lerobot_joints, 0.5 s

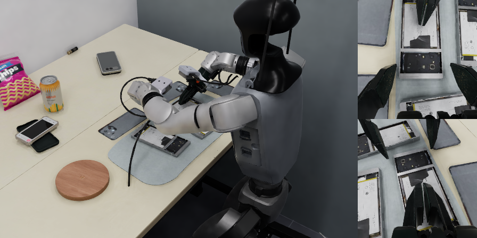R joints -36 -41 18 16 12 22 65, 329 -102 38, 23 75 -62, 95 -32 -3, 2. L joints -70 17 -45 45 -5 21 -70, 333 -22 39, -5 -62 -78, -100 3 4, 82. Camera -410 882 910, 48 -63 -61, -79 -61 0
{"right_j1.pos": -36.3, "right_j2.pos": -41.4, "right_j3.pos": 17.6, "right_j4.pos": 16.5, "right_j5.pos": 11.9, "right_j6.pos": 21.8, "right_j7.pos": 64.8, "right_grip.pos": 3, "left_j1.pos": -70.0, "left_j2.pos": 17.5, "left_j3.pos": -45.3, "left_j4.pos": 44.7, "left_j5.pos": -4.9, "left_j6.pos": 21.4, "left_j7.pos": -70.5, "left_grip.pos": 100}

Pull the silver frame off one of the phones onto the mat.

{"right_j1.pos": -36.6, "right_j2.pos": -41.2, "right_j3.pos": 17.8, "right_j4.pos": 16.6, "right_j5.pos": 11.8, "right_j6.pos": 21.5, "right_j7.pos": 64.7, "right_grip.pos": 2, "left_j1.pos": -70.6, "left_j2.pos": 16.8, "left_j3.pos": -45.7, "left_j4.pos": 45.9, "left_j5.pos": -4.2, "left_j6.pos": 19.7, "left_j7.pos": -70.0, "left_grip.pos": 100}
